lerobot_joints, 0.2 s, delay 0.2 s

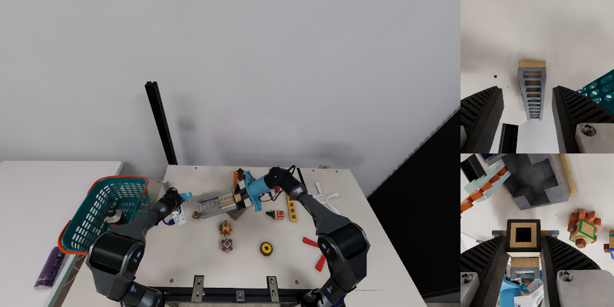R joints 22 100 -81 30 56 79, 347 -19 140, 16 53 -83, -89 -28 -35, 31. L joints -15 92 -52 35 36 112, 367 281 53, 44 24 -86, -48 88 0, 47. Camera -87 36 853, 70 -2 -71, 1 -100 3
{"right_j1.pos": 22.4, "right_j2.pos": 100.1, "right_j3.pos": -81.5, "right_j4.pos": 30.2, "right_j5.pos": 56.2, "right_j6.pos": 78.7, "right_grip.pos": 33, "left_j1.pos": -14.9, "left_j2.pos": 92.4, "left_j3.pos": -51.8, "left_j4.pos": 35.1, "left_j5.pos": 36.4, "left_j6.pos": 112.0, "left_grip.pos": 50}

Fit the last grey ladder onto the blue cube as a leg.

{"right_j1.pos": 22.4, "right_j2.pos": 100.1, "right_j3.pos": -81.5, "right_j4.pos": 30.2, "right_j5.pos": 56.2, "right_j6.pos": 78.7, "right_grip.pos": 0, "left_j1.pos": -13.1, "left_j2.pos": 96.2, "left_j3.pos": -51.8, "left_j4.pos": 37.9, "left_j5.pos": 33.0, "left_j6.pos": 109.4, "left_grip.pos": 50}
